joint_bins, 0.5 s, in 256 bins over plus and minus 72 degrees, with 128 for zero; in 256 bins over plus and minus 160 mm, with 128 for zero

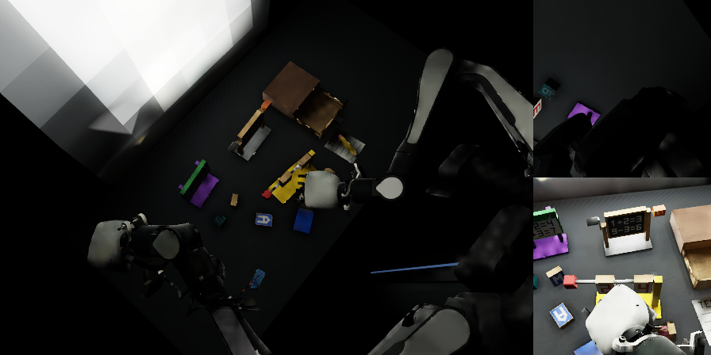R joints -29 -98 37 -94 -71 14, 278 48 54, -16 31 -94, 89 45 0, 60, tips -47 -115 68, -47 -29 74, -30 -74 2, -42 -74 -12, -52 -71 -29. L joints 8 -43 79 62 56 -4, 520 443 206, 14 -14 -98, 70 71 0, 58, tips 8 -111 80, 9 -28 81, 18 -73 14, 36 -72 6, 55 -70 -2. Camera 239 317 1011, 19 -21 -96, -76 -65 0

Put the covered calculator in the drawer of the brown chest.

129 126 130 129 127 128 180 128 128 128 128 128 128 128 128 128 128 128 128 128 128 128 128 128 128 128 128 128 166 128 128 128 128 128 128 128 128 128 128 128 128 128 128 128
